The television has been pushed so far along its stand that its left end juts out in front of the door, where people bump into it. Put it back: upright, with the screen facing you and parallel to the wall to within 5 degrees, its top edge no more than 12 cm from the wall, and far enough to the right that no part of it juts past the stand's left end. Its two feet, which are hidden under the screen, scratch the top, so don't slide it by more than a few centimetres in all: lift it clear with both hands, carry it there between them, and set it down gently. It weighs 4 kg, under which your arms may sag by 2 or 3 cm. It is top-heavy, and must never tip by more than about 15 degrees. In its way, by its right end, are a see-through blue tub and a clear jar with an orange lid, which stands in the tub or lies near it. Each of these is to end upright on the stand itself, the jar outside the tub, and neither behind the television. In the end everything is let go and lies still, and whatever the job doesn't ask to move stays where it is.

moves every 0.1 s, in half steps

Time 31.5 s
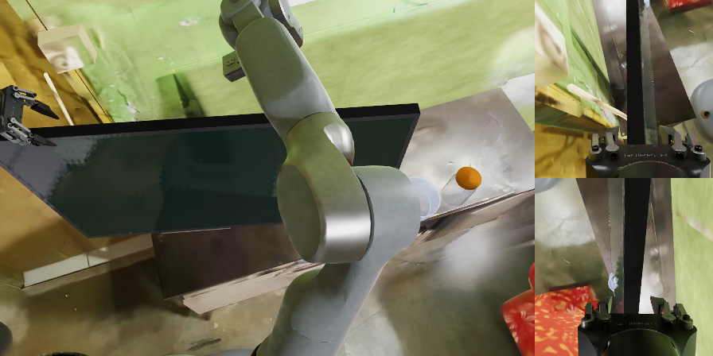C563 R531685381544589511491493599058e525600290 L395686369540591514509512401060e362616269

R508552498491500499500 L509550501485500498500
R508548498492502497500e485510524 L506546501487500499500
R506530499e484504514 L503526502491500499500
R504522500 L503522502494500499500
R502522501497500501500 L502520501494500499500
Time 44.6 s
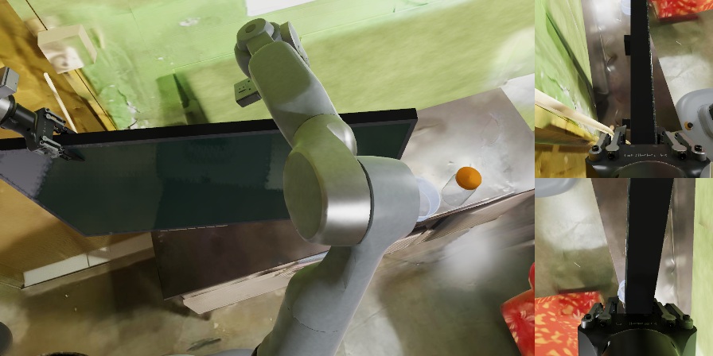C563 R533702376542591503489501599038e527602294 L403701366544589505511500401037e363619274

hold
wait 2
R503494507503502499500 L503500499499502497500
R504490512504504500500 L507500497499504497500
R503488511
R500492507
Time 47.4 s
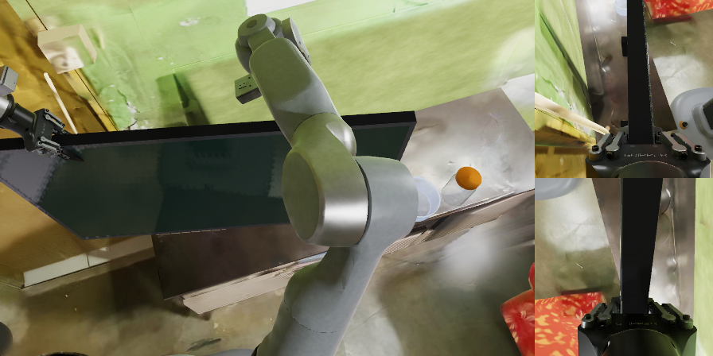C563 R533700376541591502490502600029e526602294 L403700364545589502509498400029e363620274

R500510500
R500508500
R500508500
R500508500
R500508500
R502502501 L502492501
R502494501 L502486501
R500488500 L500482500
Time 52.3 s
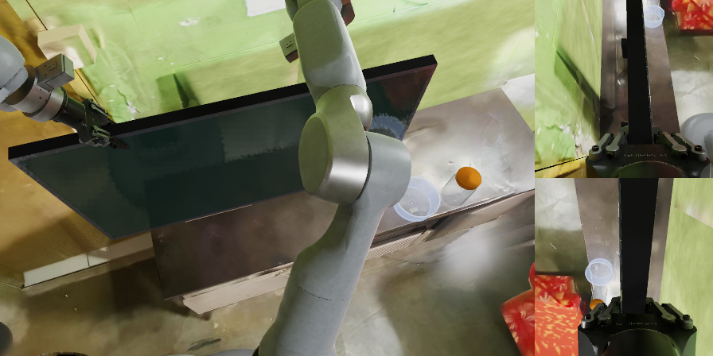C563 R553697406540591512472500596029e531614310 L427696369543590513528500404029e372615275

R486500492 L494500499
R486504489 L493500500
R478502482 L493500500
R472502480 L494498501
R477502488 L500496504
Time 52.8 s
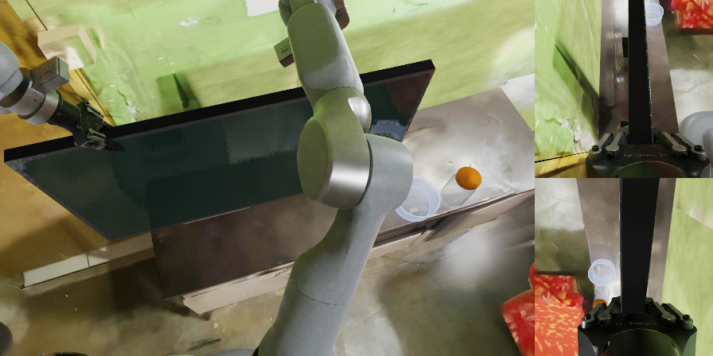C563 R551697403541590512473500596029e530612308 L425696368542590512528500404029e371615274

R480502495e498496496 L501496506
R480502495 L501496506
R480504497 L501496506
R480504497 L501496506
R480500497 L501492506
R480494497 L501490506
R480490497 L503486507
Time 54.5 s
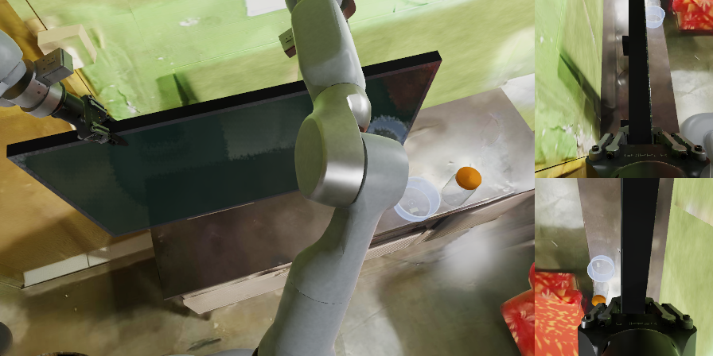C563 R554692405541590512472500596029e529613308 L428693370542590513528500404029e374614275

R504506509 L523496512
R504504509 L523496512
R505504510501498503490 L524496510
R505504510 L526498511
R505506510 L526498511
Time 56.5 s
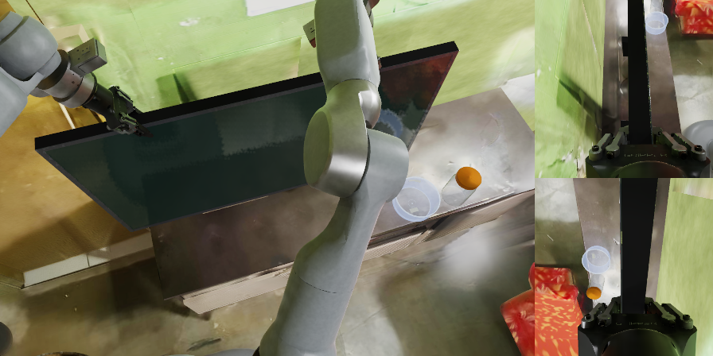C563 R565692413541590513471499596029e532619314 L440693376542590513529500404029e381616281

R489506503 L505498503
R489506503 L505498503
R489504503 L505496503
R489502503 L505496503
R489502503 L505496503
R490502501 L505496503
R490502501 L506498501
R490502501 L506498501
R490502501 L506498501
R490502501 L506498501
R490502501 L506498501
R490502501 L506498501
R490502501 L506498501
R490502501 L506498501
R490502501 L508498503
R493502503 L510498504
R497502505501496503490 L514498504
R502502508 L518498504
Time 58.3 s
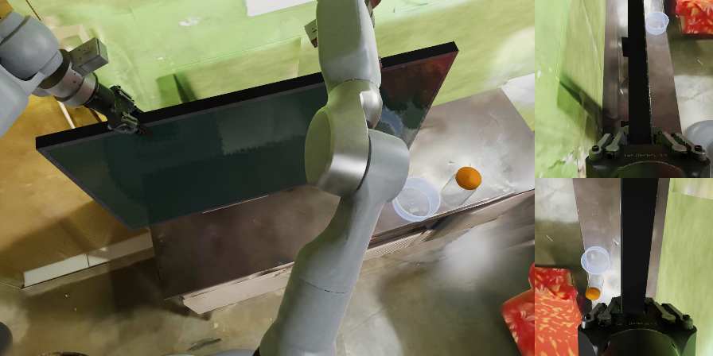C563 R565692413540591513470499596029e533620314 L441693376541590513529501404029e381617282

R505502510 L522496507503500499490
R507500511 L524496508
R510500511 L525496506
R511500509 L525496506
R511500509 L526498507
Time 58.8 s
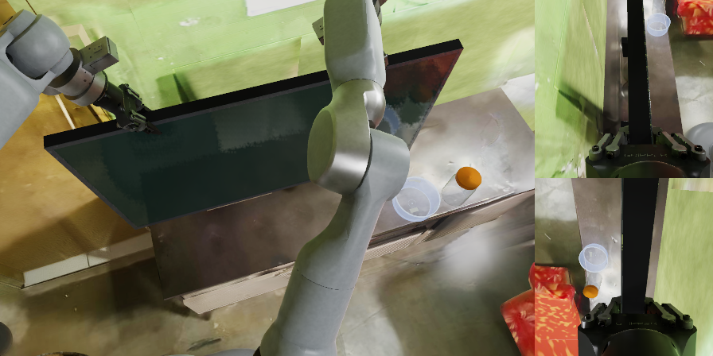C563 R569692415540591514470499595029e534622316 L444693377541590514530502405029e384617283

R510500511 L526498507501498498490
R500500500500500500490 L500500500500500500490
R500500500 L500500500
R487502494 L488502497
R479500492 L477500495
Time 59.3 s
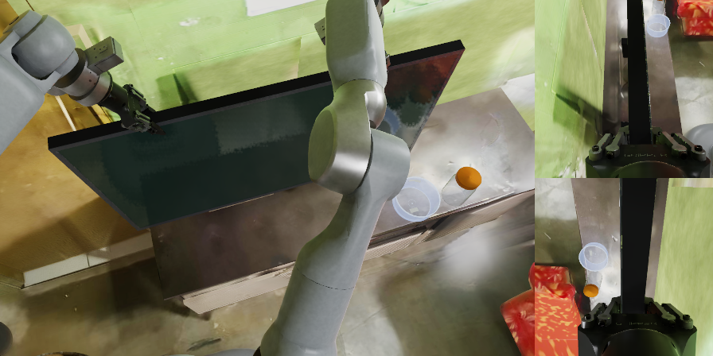C563 R569693415540591514470499595029e534622316 L446694377541590514530501405028e384617283

R483500494 L480500497
R492498497 L490498501
R498496499 L496498502
R498494499 L497498501
R497496501
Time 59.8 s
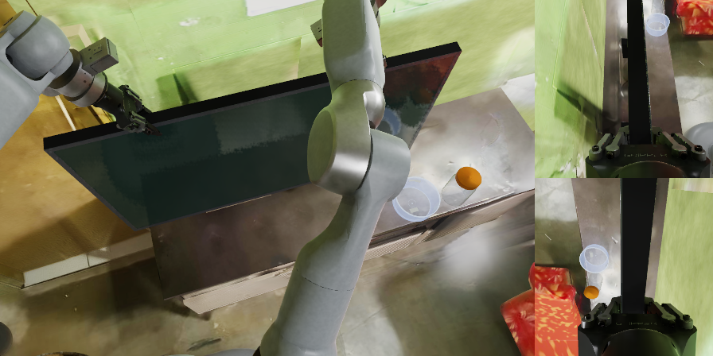C563 R568693414540591514470499595029e534621315 L444693377541590514530501404028e383617283

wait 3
Re526510500
Re554526501
Re551528501
R497508501
R501506498
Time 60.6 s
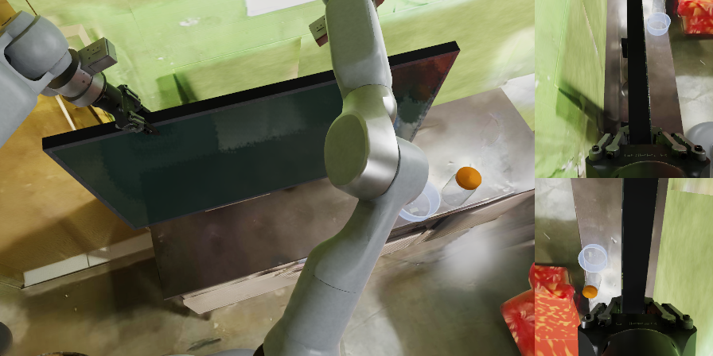C563 R567693415540590515469498595029e540624315 L443693377541590514530502404028e383617282

R505500496
R505500496
R504500498
R504502498
R504502498
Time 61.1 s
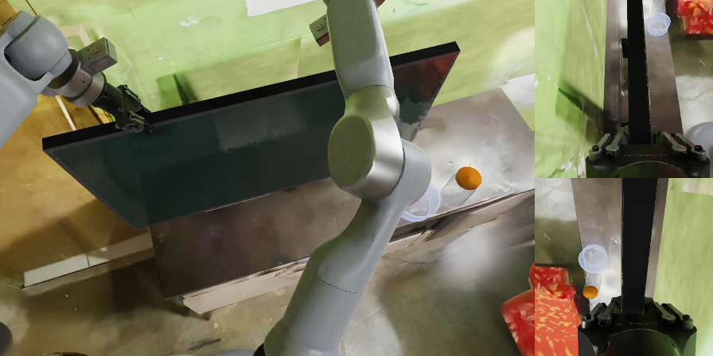C563 R567692415540591514470498595029e541625315 L444693377541590514530502405028e383617282

hold
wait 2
R503498499
R503496499 L502498501
R506496501 L503498502
R508494505e479492503 L507496504500498500490
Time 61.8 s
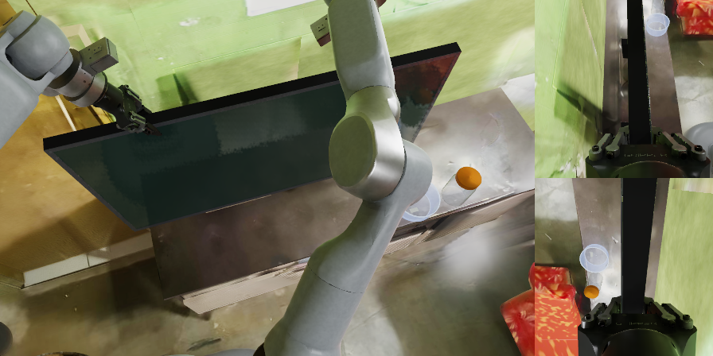C563 R568693414540591514470499595029e541625315 L444693376541590514530501404028e383617283

R512494507e474492505 L510496506
R515492510 L512496507
R517490511502498497490 L515496510
R517492511 L514496508501498498490
R515494510 L514496508
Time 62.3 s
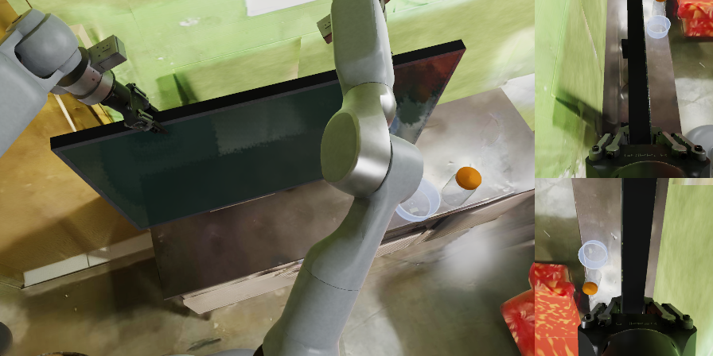C563 R571692416541590515469499595029e538625316 L448693377541590514530501405028e386617284

R517494511e479502511 L516494508
R517494511e478502510 L516496508501498498490
R519490512502500497490 L515494510
R520488510 L515494510
R519492512 L515494510502498497490
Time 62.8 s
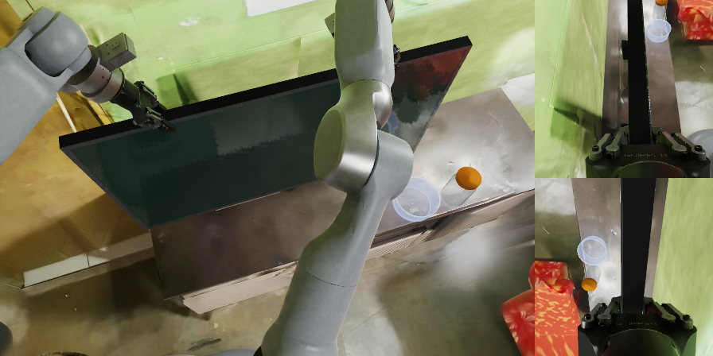C563 R575691418541590515469499595029e536626318 L453692379542589515531501405028e388618285

R517494511501498498490 L515494510
R518494509 L514496508
R518496509 L515496507
R520496510501500498490 L515496510501498498490
R519496512 L515496510
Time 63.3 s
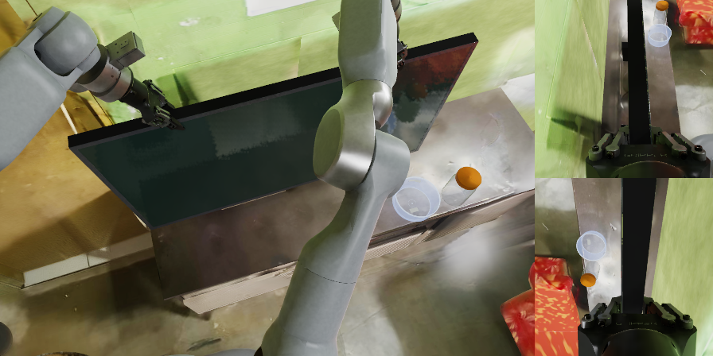C563 R579690420542590515468499595029e536629320 L457692379543589515532501405028e390618286

R519498512 L513496510504498498490
R520498510501500498490 L513494510
R519498507e499506506 L514496508
R522498507501500498490 L514496508
R524496508 L515496510
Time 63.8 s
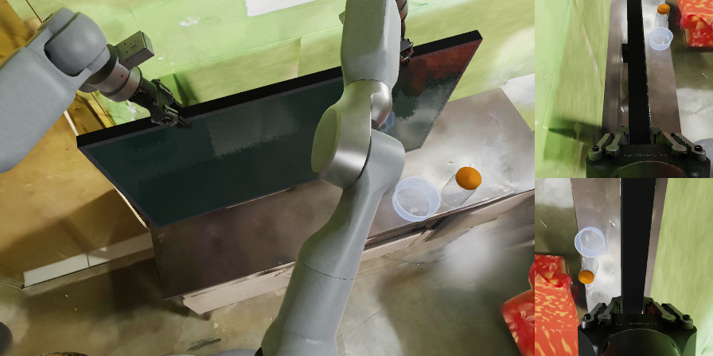C563 R583690422542589516467499594029e536632323 L461692380544588516532501405029e391619287

R522496509 L514494511501498498490
R521496508501500498490 L514494511
R520498510 L513496513
R520496510 L513494513
R520496510e501518510 L513494510
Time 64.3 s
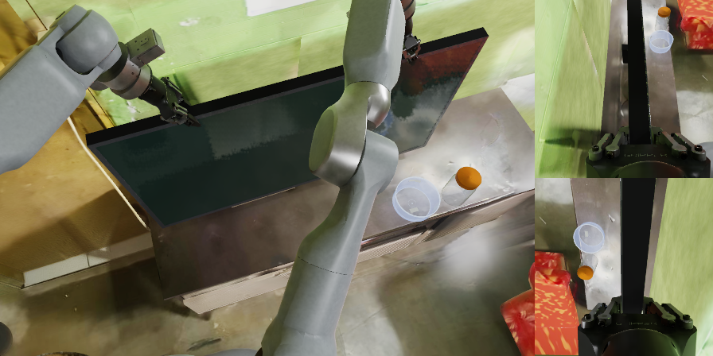C563 R587690424543589516467499594029e536637326 L465692382544588516533501406029e391623290

R518496509503498499490e502516508 L513494510
R517496506e501512506 L511496509
R514496504 L507496507
R500500500 L500500500
R500500500 L500500500
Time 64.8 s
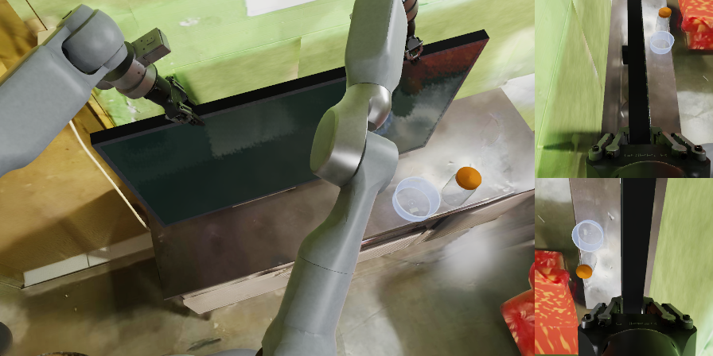C563 R589692425543589517466499594029e537639327 L467692382544588517533501406028e391625292

hold
hold
hold
Re496510507
R499500502e496510507 L499500502
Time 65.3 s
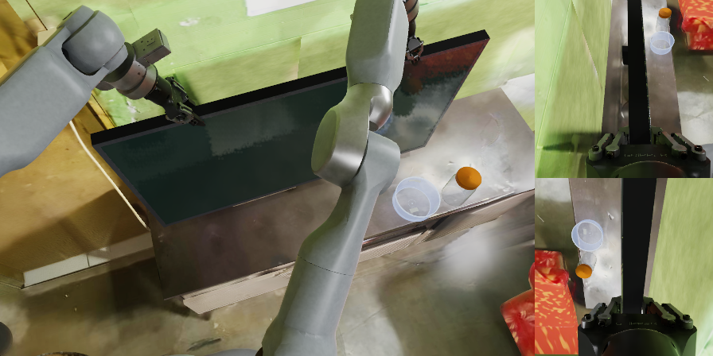C563 R589692425543589517466498594029e537638326 L467692382544588517533501406028e391625292

R499502502e496510507 L499502502
R499506502e497508505 L497508501
R499510502e500508504 L497514501
R499514502e500510504 L499518502
R500518500e501510506 L497520501e509500501
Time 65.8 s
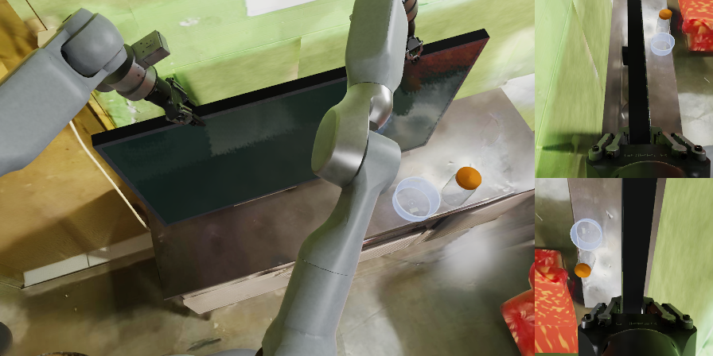C563 R589692425543588518466498594029e537637326 L467693383545587518533502406028e390626292

R497520505e498516511 L496522507e510504504
R495524508499502502490e496524514 L492524509
R491524518502502501490 L488522519501500506490
R487524525503502502490 L486522527
R485524528504502505490 L485522528501500506490
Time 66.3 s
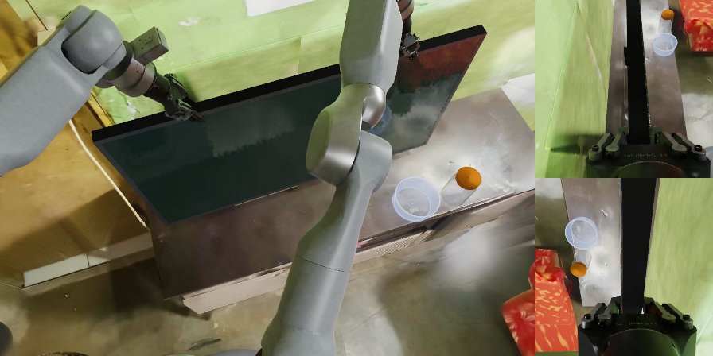C563 R588692429544587520467495594030e535642329 L466694387545587518533503406030e390628294

R485524528504502505490 L484522530502500504490
R485524528 L482522529
R485524528503500502490 L483522527502500504490
R486524522 L485522521
R489524514 L487522513
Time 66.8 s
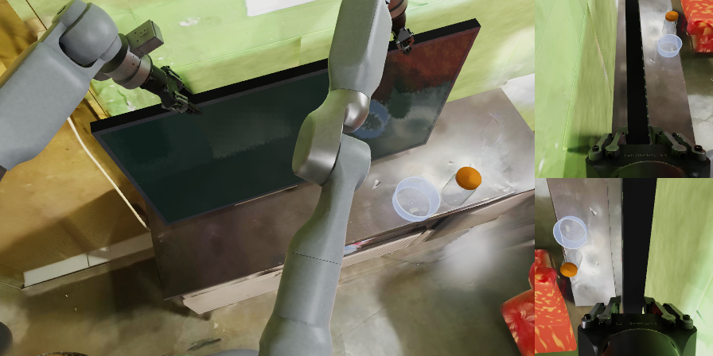C563 R586692434545586524467491594032e531652334 L465694392546586520532504405031e389634298

R491524506495500504528 L490520508499500506529
R492524505495500504528 L491520506500498507529
R496524500493502503525 L496522500498498503526
R499528497492502505509 L495536490496500507509
R502524497493502503500 L495538490496502507500
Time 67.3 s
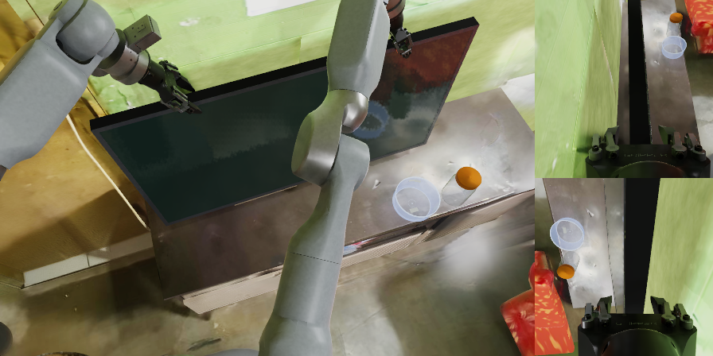C563 R585693435544587524467490594059e530653334 L464692394546586522533506406059e389635298

R501514498493502503500 L495536490494502506500
R500506500 L497526493495500504500
R499504502 L499516497
R494492499 L497496498
R489480495499502502500 L494484494502500501500
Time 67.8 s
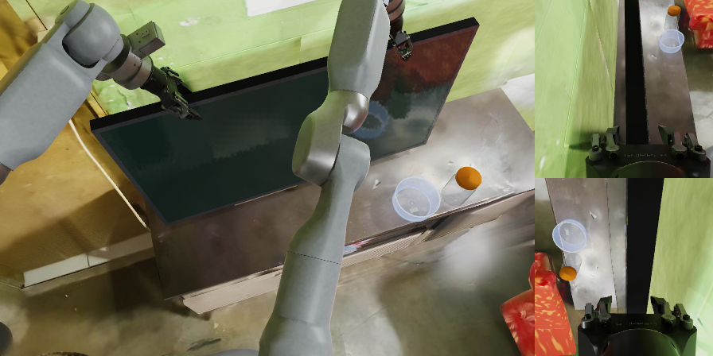C563 R584694434543587523468491594059e531651333 L463695393544587520533505406059e389635298

R475456494502500504500 L486458496505500503500
R468438492505500503500 L479442492505500503500
R468432487506500501500 L482436487506500501500
R473436479507498500500 L484438481508500503500e491448461
R490448456506498501500e533376417 L498452461508500503500e491436450
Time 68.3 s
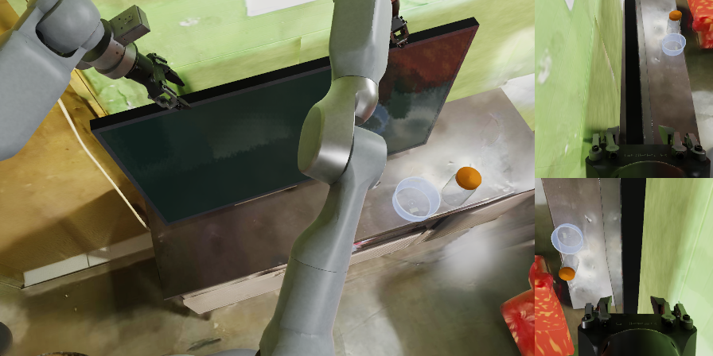C563 R578680431541587528468485594059e532634325 L460681389543587525533511406059e387626292

R508460441505498503500 L508464449508500505500
R513478452 L508486458
R507490474502500501500 L507496474
R503496488 L498502487
R506492487 L500496488e508478479
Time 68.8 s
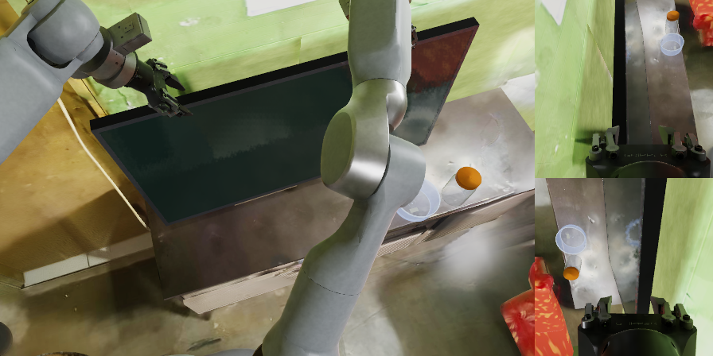C563 R579675423540587530468483593059e538621313 L462677382542587528532514406059e386617284

R507492488 L500494488502500501500e509474478
R508494491502500501500 L499498494
R506496494 L501502494
R504496498
hold
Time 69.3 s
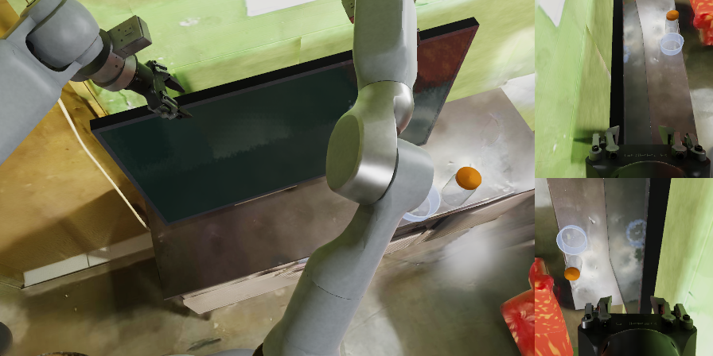C563 R580675422539587530468482593059e539619311 L462676381541587528532516407059e387615282

R503496499
R503496499
R502498501
hold
hold
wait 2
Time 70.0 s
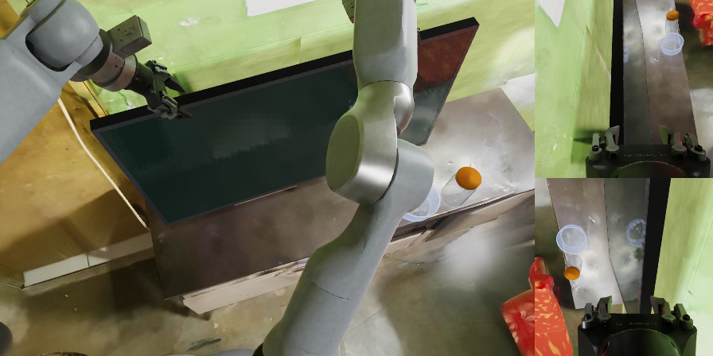C563 R580674422540587531468482593059e539619311 L462676381541587528532516407059e387614282

hold
hold
hold
hold
hold
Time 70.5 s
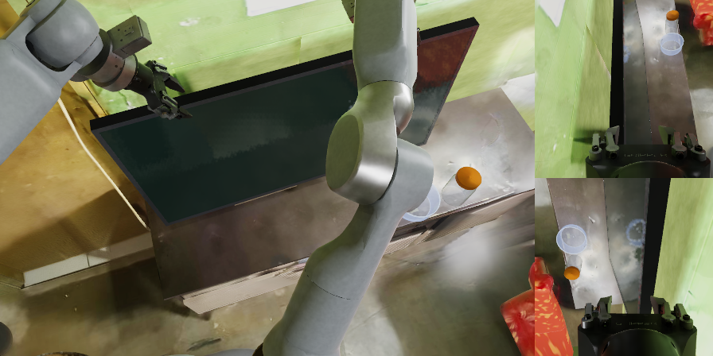C563 R580674422540587531468482593059e539619311 L462676381541587528532516407059e387614282

hold
hold
hold
hold
hold
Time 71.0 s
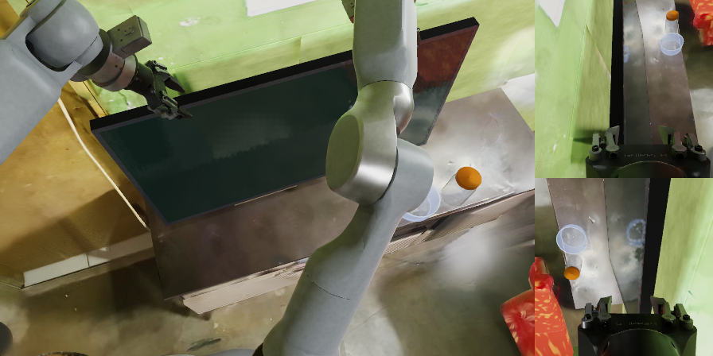C563 R580674422540587531468482593059e539619311 L462676381541587528532516407059e387614282

done
